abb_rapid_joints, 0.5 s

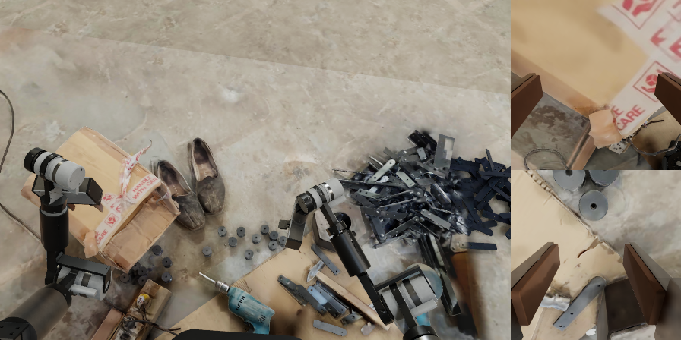R joints 146 -96 -125 -53 27 102 -47, 525 -134 107, 2 3 -100, 99 -17 1, 42. L joints -127 -90 101 -111 -13 146 -21, 491 470 335, 2 -2 -100, 2 -100 2, 74. Camera 79 -25 1445, 45 2 -89, 7 -100 1
T_ROB_R: MoveAbsJ [146.0,-96.3,-125.3,-52.8,26.9,102.0,-47.5], vmax, fine, tool0;
T_ROB_R: g_MoveTo 41.7;
T_ROB_L: MoveAbsJ [-127.3,-90.0,101.2,-111.2,-13.5,145.7,-21.3], vmax, fine, tool0;
T_ROB_L: g_MoveTo 74.0;

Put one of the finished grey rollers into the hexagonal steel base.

T_ROB_R: MoveAbsJ [148.0,-98.6,-126.4,-47.2,26.6,100.4,-49.4], vmax, fine, tool0;
T_ROB_R: g_MoveTo 42.0;
